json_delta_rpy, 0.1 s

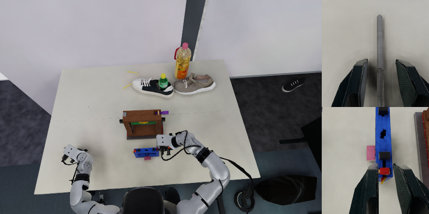R 290 -47 142, 0 71 -70, 100 2 2, 16. L 319 416 13, 41 68 -61, 86 -51 0, 30. Camera 36 -40 1035, 47 -3 -88, -5 -100 1

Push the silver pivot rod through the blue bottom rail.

{"right": {"grip": 0.18}, "left": {"position": {"x": 1.4, "y": 0.5, "z": -2.0}, "rotation": {"roll": -0.1, "pitch": -0.1, "yaw": -0.1}, "grip": 0.36}}
